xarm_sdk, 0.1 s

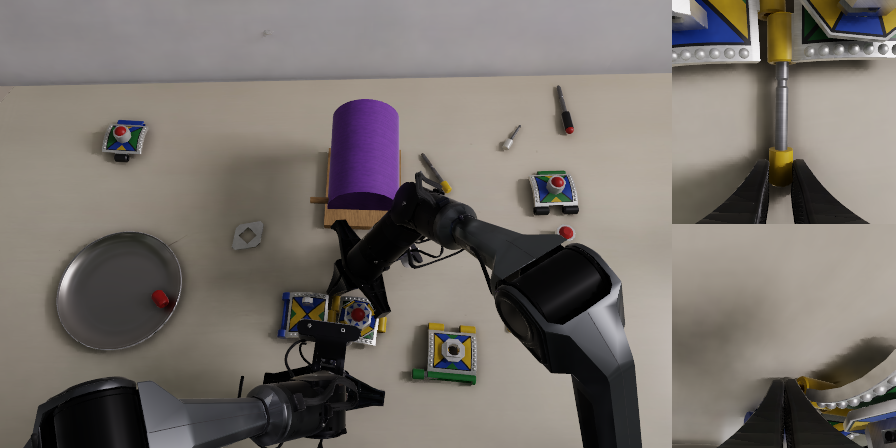R 295 23 18, -24 52 -82, -91 -41 0, 0. L 152 38 18, 26 2 -97, -14 -99 -6, 12. Camera 10 -1 872, 43 3 -90, 1 -100 -3
right.set_servo_cartesian([295.4, 22.6, 18.5, 179.9, 34.9, -65.8])
right.set_gripper_position(0)
left.set_servo_cartesian([151.7, 38.2, 17.7, -176.6, -14.8, -8.8])
left.set_gripper_position(106)

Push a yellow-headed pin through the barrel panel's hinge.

right.set_servo_cartesian([297.4, 21.5, 17.5, 179.9, 34.8, -65.7])
left.set_servo_cartesian([158.5, 41.5, 18.7, -179.2, -15.3, -8.5])
left.set_gripper_position(0)
